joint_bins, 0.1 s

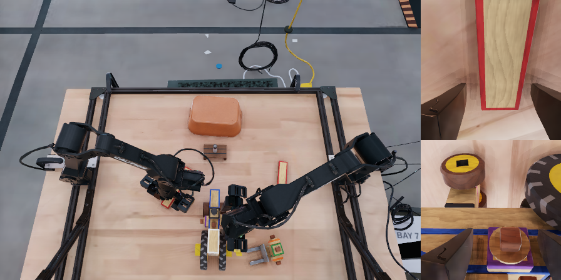R joints 26 108 81 -35 13 -155, -163 -31 121, 2 50 -87, -100 4 0, 53. L joints -8 113 67 -50 14 -66, -85 159 17, -22 14 -97, -52 -86 0, 53. Camera -298 -4 1021, 41 1 -91, 0 -100 -1

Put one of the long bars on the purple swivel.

128 127 127 130 128 128 172 128 128 127 127 127 128 169
